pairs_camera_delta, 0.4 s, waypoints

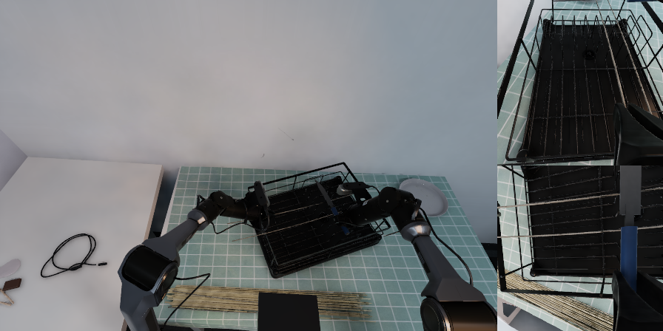R 292 176 803, -29 42 86, 94 -3 34, 15. L 75 164 850, 77 25 59, 24 74 -63, 3. Camera 925, 0 -63 -77

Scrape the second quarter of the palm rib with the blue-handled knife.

R: position x=+14 y=-9 z=-36 rotation rx=+2.0 ry=+1.3 rz=+1.2 grip=-15 | L: position x=-8 y=+15 z=+24 rotation rx=-0.8 ry=-3.8 rz=+1.6 grip=-3
